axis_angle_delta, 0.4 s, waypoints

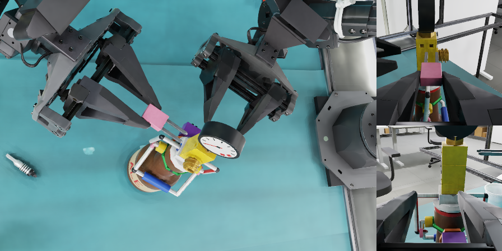R -8 -60 209, -83 56 10, 56 83 0, 38. L 0 54 240, -60 -80 0, -80 60 1, 19. Camera -114 199 696, 19 -38 -90, -9 -92 37

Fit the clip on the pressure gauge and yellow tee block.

right position: 0.1 2.0 0.0; rotation: 0.07 0.30 -0.95 0.6; gripper: 3.9
left position: 0.4 -0.5 0.3; rotation: -0.51 0.61 0.61 0.9; gripper: 0.0
